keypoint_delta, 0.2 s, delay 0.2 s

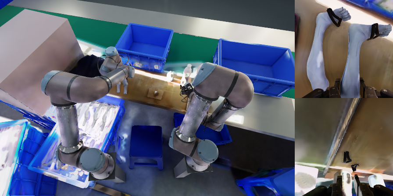R 307 997 708, -4 63 78, -100 -1 -5, 24. L -200 999 824, 15 99 5, 99 -15 5, 36. Camera 1066, -1 85 53, 100 1 0

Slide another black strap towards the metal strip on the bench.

R500500500505500500496500500 L500512500482502499515497501
